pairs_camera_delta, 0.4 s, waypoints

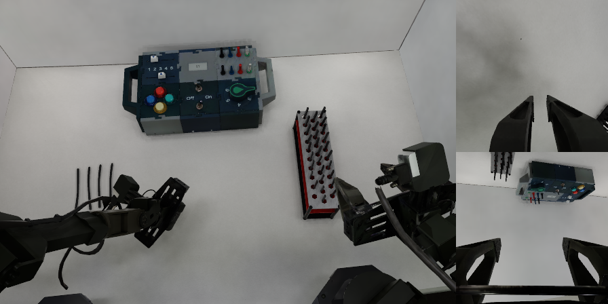R 200 39 582, -28 -44 85, -95 27 -18, 71. L -112 130 905, 29 4 96, 55 -82 -13, 13. Camera 931, -2 -43 -90

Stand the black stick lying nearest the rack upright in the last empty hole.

R: position x=+0 y=+0 z=+0 rotation rx=+0.0 ry=-0.1 rz=+0.0 | L: position x=-100 y=-4 z=+8 rotation rx=+15.8 ry=-13.0 rz=+19.7 grip=+1
